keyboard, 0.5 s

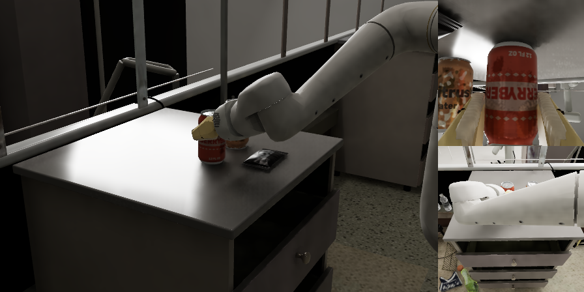R -15 379 1146, -44 48 76, -87 0 -50, 64. Camera 448, 0 34 94, 100 0 0

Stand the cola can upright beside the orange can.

> w1 z39
